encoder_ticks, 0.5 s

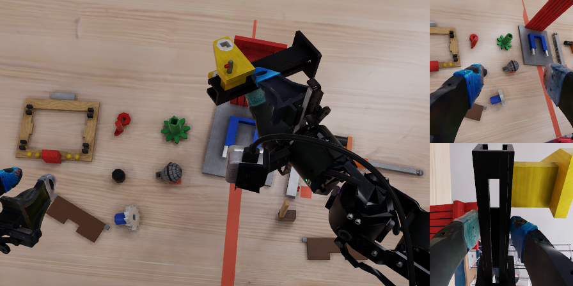R joints 32 49 -64 112 -27 -1 -21, 342 -14 290, 78 60 -19, 28 -6 96, 24. L joints 57 -37 -41 118 -75 -25 29, 214 246 242, 79 -39 -48, -20 -90 40, 50. Camera 45 9 909, 33 3 -94, 9 -100 0
2413,2602,1322,3327,1741,2039,1805,24,2701,1622,1580,3395,1197,1765,2379,50

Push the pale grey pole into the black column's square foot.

2471,2730,1324,3332,1584,1938,2064,0,2700,1624,1580,3395,1197,1765,2381,49
